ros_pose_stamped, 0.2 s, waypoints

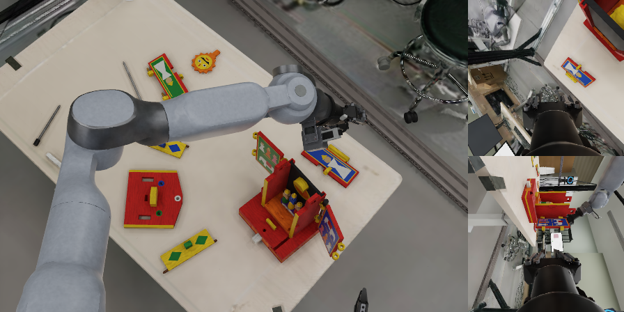R 474 -3 100, 82 57 -1, 0 0 100, 25. L 723 264 174, 58 -22 -78, -56 60 -58, 47. Camera 106 -6 1335, 28 31 -91, 74 -67 0
right_pose: {position: {x: 0.4741, y: -0.0030, z: 0.1005}, orientation: {x: 0.329, y: 0.628, z: 0.625, w: 0.327}}
right_gripper: {position: 0.0250}
left_pose: {position: {x: 0.7225, y: 0.2642, z: 0.1740}, orientation: {x: -0.384, y: 0.863, z: -0.232, w: 0.232}}
left_gripper: {position: 0.0473}

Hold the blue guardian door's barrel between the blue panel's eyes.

right_pose: {position: {x: 0.4739, y: -0.0030, z: 0.1001}, orientation: {x: 0.329, y: 0.628, z: 0.624, w: 0.327}}
right_gripper: {position: 0.0248}
left_pose: {position: {x: 0.7183, y: 0.2787, z: 0.1367}, orientation: {x: -0.289, y: 0.924, z: -0.135, w: 0.213}}
left_gripper: {position: 0.0759}
